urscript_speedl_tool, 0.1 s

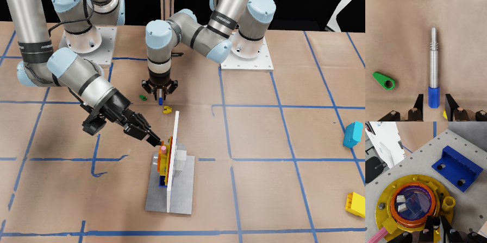R -41 590 270, 76 42 -49, 6 71 70, 11. L -44 777 550, -1 100 -3, 100 1 5, 29. Camera 814, 5 87 49, 100 -6 0

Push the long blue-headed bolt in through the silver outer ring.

speedl(in_tool([0.000, 0.000, 0.000, 0.00, 0.00, 0.00]), a=5) # right
rq_move(255) # right
speedl(in_tool([-0.002, -0.004, 0.022, 0.00, 0.00, 0.00]), a=5) # left
rq_move(172) # left
